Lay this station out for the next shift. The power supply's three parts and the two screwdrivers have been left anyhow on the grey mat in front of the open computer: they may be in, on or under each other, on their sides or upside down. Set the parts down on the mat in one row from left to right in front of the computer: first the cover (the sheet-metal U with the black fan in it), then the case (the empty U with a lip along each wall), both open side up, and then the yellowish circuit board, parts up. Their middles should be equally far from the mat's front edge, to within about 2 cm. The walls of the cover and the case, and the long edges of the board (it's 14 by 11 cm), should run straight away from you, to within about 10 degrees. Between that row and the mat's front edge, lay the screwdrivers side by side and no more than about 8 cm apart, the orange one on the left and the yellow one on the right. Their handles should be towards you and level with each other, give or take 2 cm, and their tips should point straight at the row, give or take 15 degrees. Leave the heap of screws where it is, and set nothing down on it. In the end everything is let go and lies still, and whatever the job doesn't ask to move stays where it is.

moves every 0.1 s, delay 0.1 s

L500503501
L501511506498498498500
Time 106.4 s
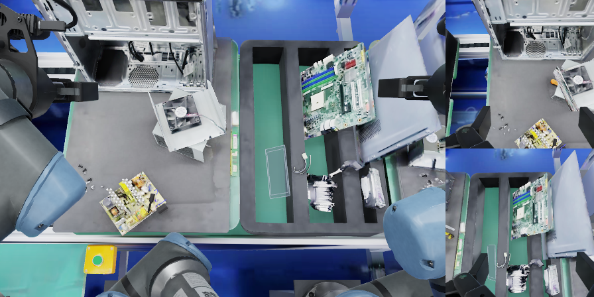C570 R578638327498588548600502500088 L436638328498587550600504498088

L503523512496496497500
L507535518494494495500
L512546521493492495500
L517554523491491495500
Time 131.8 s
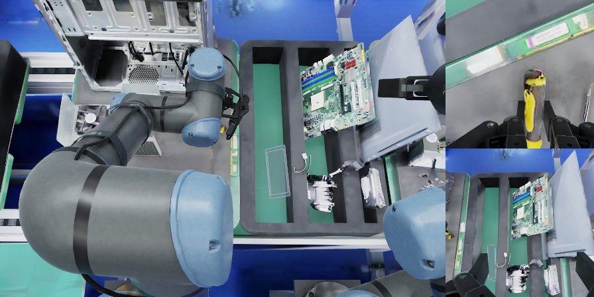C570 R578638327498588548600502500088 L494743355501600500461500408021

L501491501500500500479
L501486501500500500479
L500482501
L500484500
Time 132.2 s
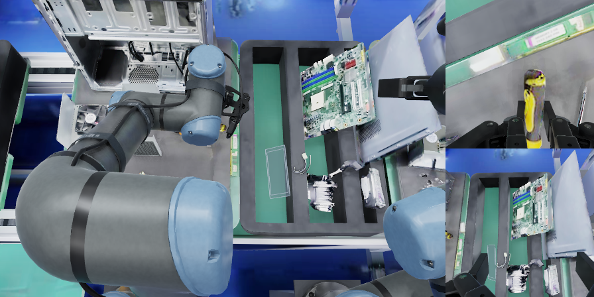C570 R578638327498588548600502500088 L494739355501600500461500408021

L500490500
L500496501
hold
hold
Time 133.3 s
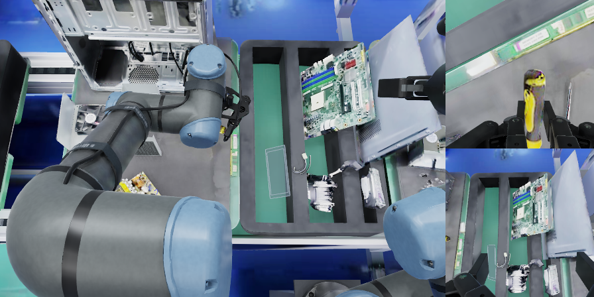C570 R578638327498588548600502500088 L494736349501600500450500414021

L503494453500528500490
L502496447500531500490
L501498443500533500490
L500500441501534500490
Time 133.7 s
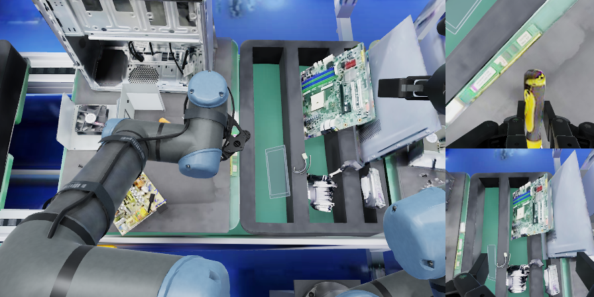C570 R578638327498588548600502500088 L494735331501600499422500438021

L499502441501534500490
L499504444500533500490
L498506447500531500490
L498507453500528500490
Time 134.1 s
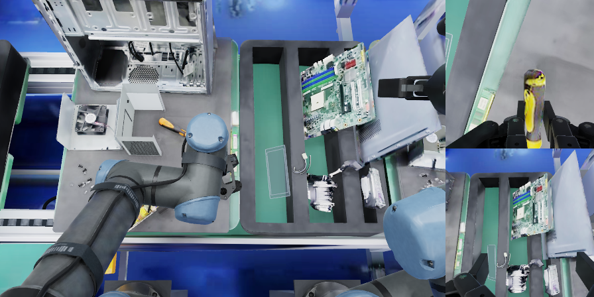C570 R578638327498588548600502500088 L494736310501600499403500475021

L498507460500523500490
L499506471500517500490
L499504481500510500490
L499502491500505500490
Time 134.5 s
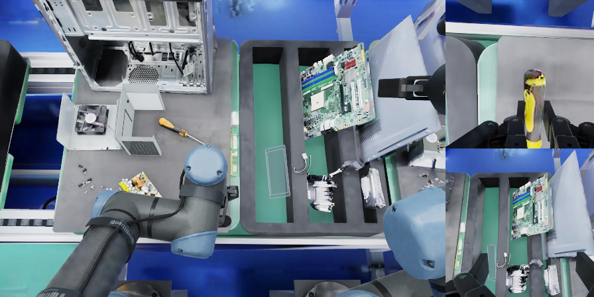C570 R578638327498588548600502500088 L493738299500600499400500499021

L500500497
hold
hold
hold
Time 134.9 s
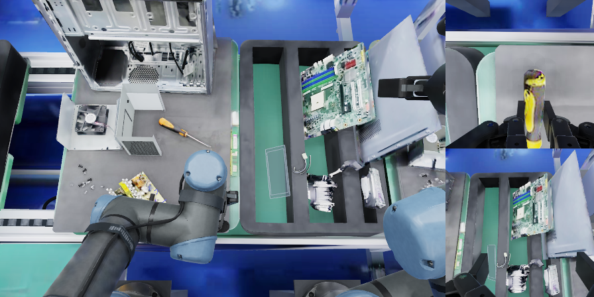C570 R578638327498588548600502500088 L493738298500600499400500500021

hold
L500505500
L500509500
L500512500
L500508500
L500506499
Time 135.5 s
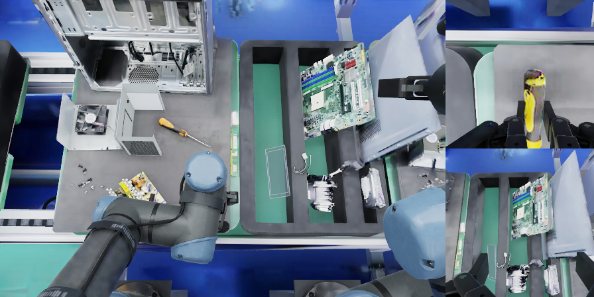C570 R578638327498588548600502500088 L493741298500600499400500500021

L500505499
L500505499500500500514
L500503499500500500509
L500501499500500500509
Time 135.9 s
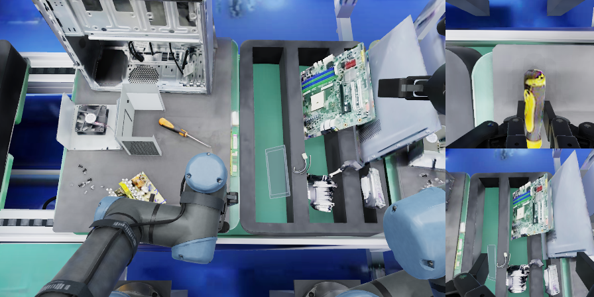C570 R578638327498588548600502500088 L493742298500600499400500500027

hold
L500495499
L500489499
L500483500
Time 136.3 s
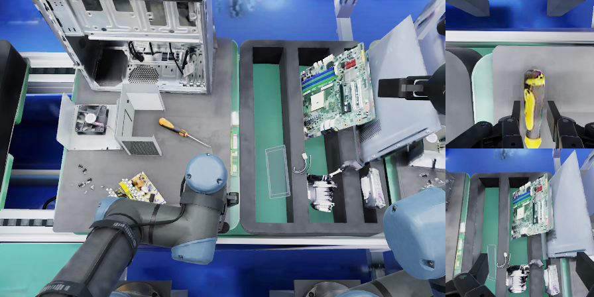C570 R578638327498588548600502500088 L493741298500600499400500500029

L500485501
L500488501500500500517
L500491501500500500517
L500494500500500500516
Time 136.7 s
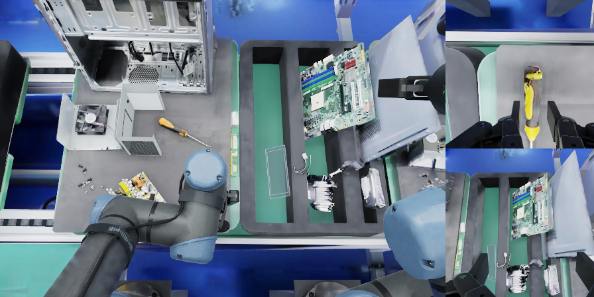C570 R578638327498588548600502500088 L493736298500600499400500500042

L500497500
hold
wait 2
L498500504501498501500
L495498515502492502500
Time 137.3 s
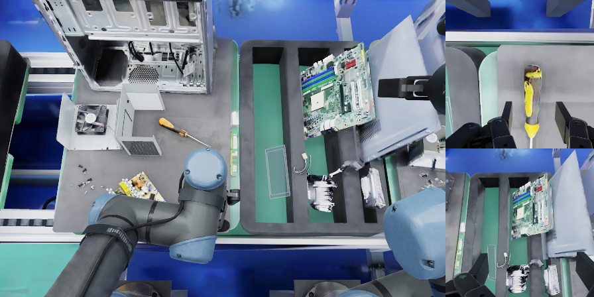C570 R578638327498588548600502500088 L493735298500600499400500500046

L490495530503484503500
L485493545504476504500
L480493557505470505500
L476493565507466506500
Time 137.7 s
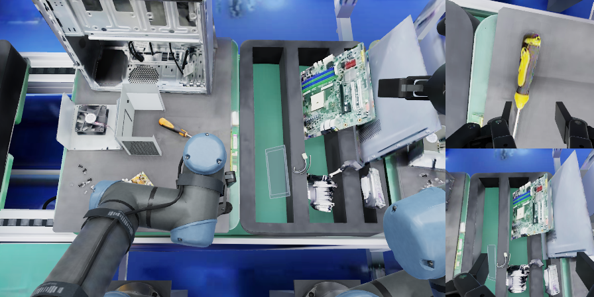C570 R578638327498588548600502500088 L488733312495600504404496474046

L472494569508464506500
L469496568509463505500
L468498566509463504500
L469500559509466504500
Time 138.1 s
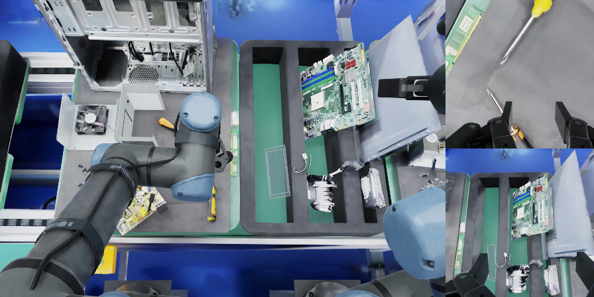C570 R578638327498588548600502500088 L478731336485598510426495433046

L473501551508471504500
L478502538507478503500
L486501524505486501500
L493501510502494500500
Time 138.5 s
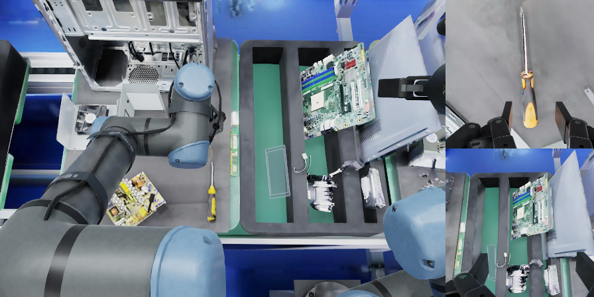C570 R578638327498588548600502500088 L470732352478597513449500414046

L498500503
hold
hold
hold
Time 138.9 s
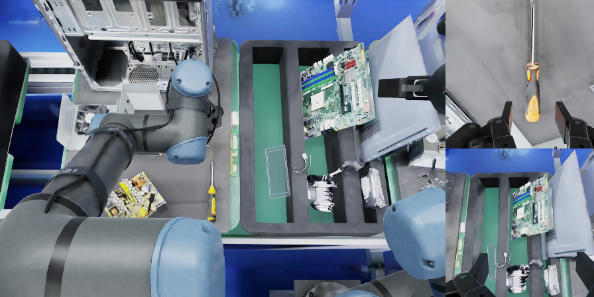C570 R578638327498588548600502500088 L469732352478597513450500413046

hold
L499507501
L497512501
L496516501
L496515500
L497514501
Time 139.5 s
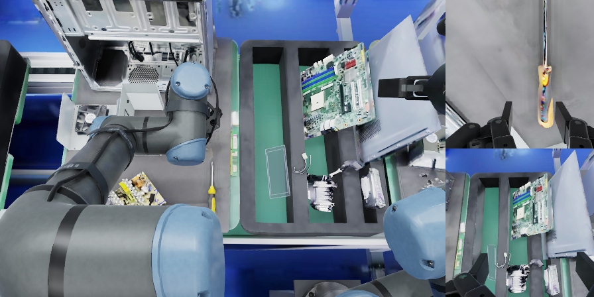C570 R578638327498588548600502500088 L468736353478597513450500413046

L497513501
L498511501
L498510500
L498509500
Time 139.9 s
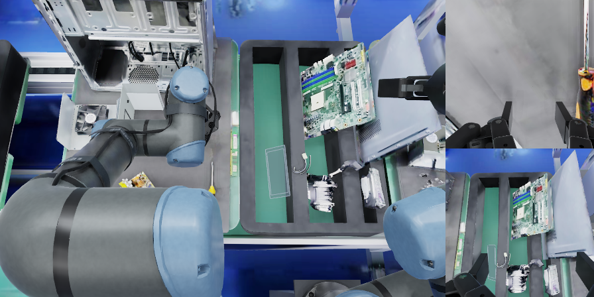C570 R578638327498588548600502500088 L467740354478597513450500413046

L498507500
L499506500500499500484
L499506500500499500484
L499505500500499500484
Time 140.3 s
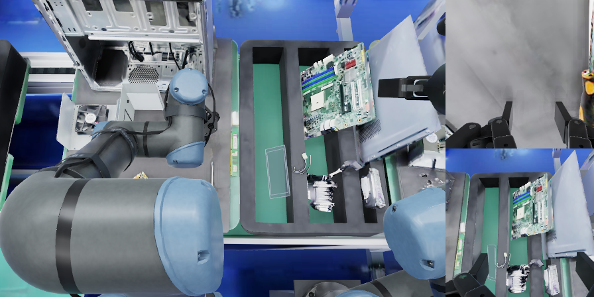C570 R578638327498588548600502500088 L467742354478597513451500413031

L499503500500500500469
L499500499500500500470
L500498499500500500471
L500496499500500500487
